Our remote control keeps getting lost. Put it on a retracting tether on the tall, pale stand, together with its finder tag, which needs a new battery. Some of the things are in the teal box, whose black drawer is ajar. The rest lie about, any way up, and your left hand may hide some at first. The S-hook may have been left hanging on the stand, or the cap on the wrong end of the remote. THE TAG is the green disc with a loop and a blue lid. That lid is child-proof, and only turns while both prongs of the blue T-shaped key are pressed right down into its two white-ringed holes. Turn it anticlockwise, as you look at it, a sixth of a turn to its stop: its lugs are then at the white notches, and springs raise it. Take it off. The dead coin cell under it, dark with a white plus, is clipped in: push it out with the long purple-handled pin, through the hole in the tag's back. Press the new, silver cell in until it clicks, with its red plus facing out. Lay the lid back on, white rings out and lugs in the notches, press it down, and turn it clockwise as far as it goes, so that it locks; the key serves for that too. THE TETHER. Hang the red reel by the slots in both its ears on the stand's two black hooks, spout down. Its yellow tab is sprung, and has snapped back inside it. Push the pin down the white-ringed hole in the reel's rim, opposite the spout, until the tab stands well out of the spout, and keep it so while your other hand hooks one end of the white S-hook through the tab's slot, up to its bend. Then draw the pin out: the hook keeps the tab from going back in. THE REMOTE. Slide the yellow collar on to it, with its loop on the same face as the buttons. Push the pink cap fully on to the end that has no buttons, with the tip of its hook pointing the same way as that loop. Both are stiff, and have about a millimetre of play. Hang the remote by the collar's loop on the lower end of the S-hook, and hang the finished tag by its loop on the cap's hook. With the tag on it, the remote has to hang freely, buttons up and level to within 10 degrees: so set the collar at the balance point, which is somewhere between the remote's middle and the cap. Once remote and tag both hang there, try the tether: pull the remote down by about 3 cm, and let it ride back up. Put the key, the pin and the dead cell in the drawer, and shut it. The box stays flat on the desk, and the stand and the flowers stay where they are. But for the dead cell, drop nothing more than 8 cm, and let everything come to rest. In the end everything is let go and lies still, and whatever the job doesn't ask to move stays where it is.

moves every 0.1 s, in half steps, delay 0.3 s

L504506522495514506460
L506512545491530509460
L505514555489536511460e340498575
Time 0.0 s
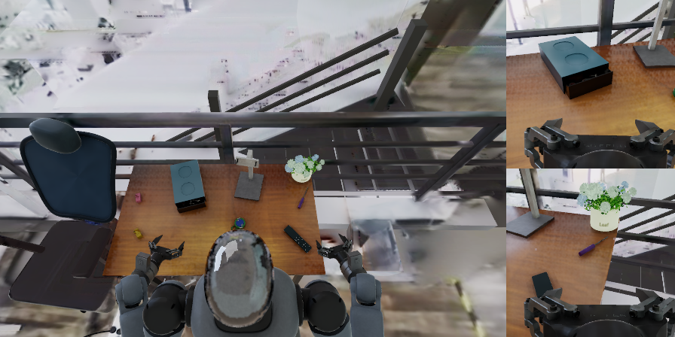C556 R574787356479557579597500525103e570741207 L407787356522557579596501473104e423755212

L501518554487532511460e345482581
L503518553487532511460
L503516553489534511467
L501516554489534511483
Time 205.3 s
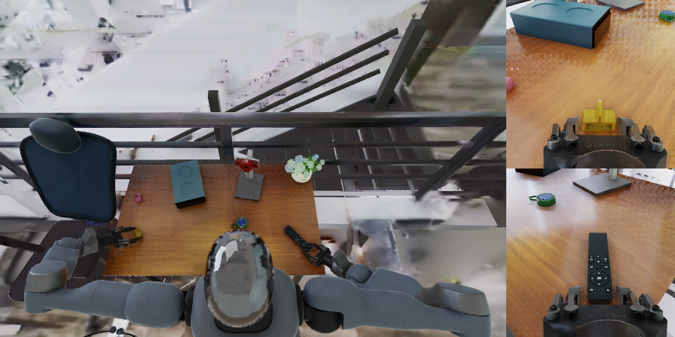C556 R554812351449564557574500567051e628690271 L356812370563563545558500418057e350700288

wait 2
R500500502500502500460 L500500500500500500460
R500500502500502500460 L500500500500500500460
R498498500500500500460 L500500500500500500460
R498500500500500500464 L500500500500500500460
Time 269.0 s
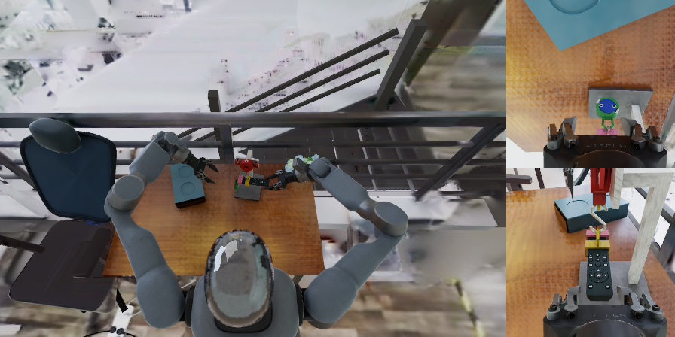C556 R508785421424564512518502598053e607710335 L451778425565575488518501598065e391690352

R496494502
R496492504
R520472498
R547450493
R557436473
R549434453
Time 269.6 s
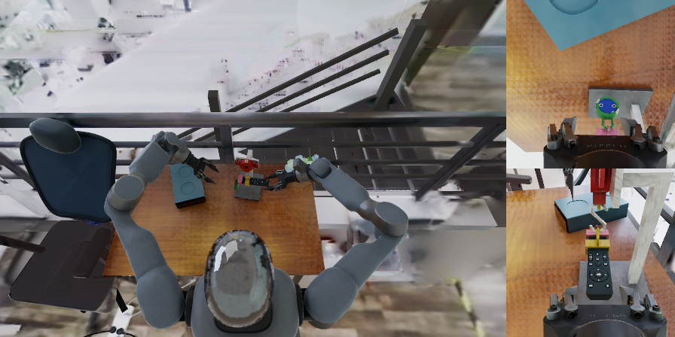C556 R508785421424564513518502598060e607710335 L451778425565575488518501598065e391690352

R539436431
R535436427
R516458455e525498452
R497480486e507508487
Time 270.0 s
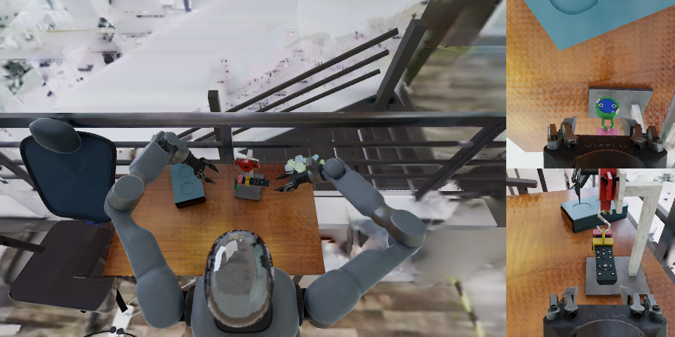C556 R520775413424564513519503598060e615705325 L451778425565575488518501598065e391690352

R488494497
R494496499
R494494501
R494494501
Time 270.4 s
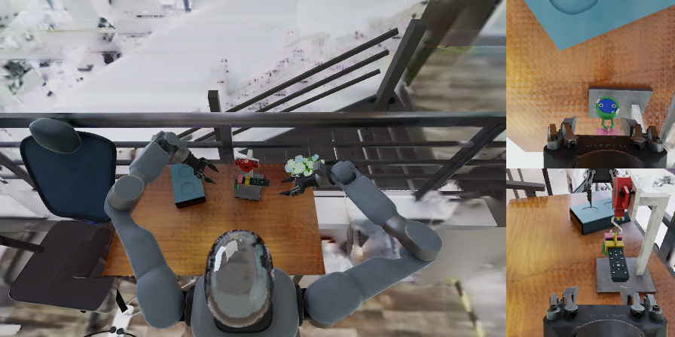C556 R524769406424563513518502598060e620703316 L451778425565575488518501598065e391690352

R496494502
R496494502
R496494502
R496494502
R496494502
R496494502
R496496500
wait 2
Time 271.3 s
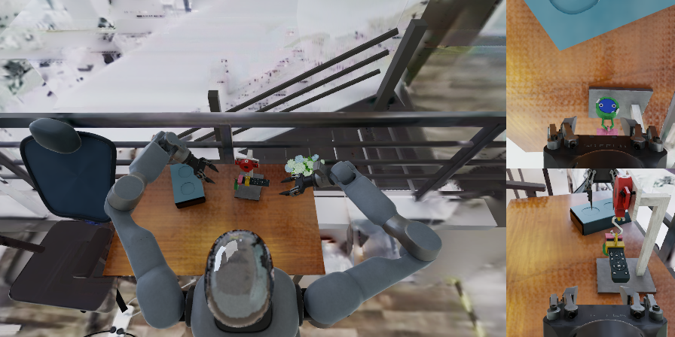C556 R524769406424563513518502598060e620703316 L451778425565575488518501598065e391690352

hold
hold
hold
hold
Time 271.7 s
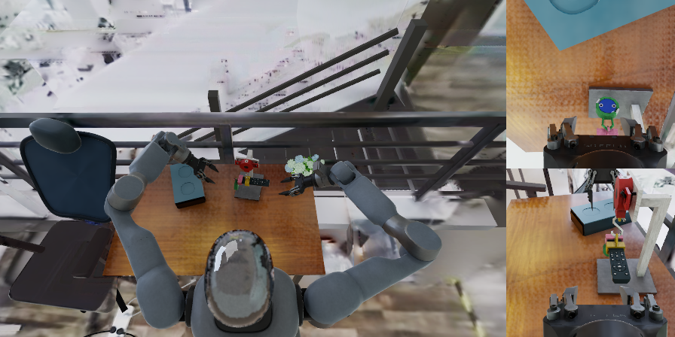C556 R524769406424563513518502598060e620703316 L451778425565575488518501598065e391690352

hold
hold
hold
hold
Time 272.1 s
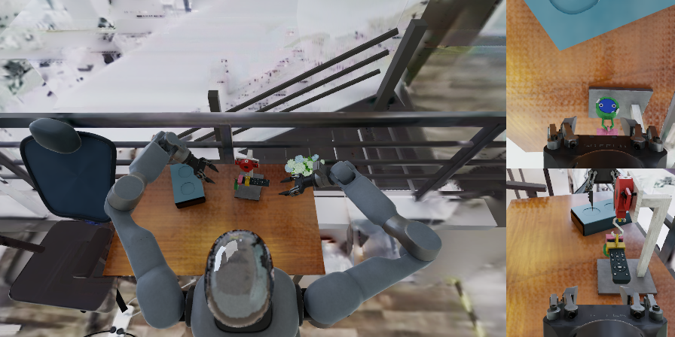C556 R524769406423563513518502598060e620703316 L451778425565575488518501598065e391690352

hold
hold
hold
hold
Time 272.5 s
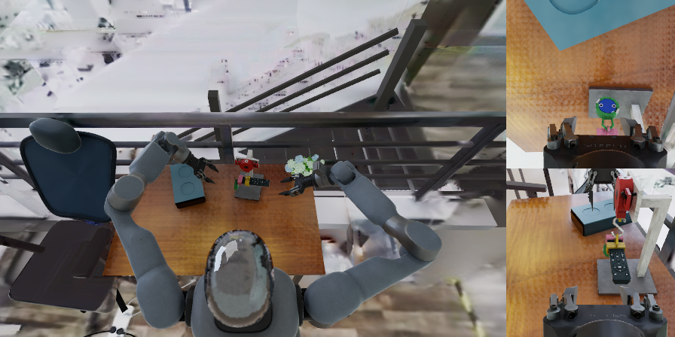C556 R524768406423563513518502598060e620703316 L451778425565575488518501598065e391690352

done
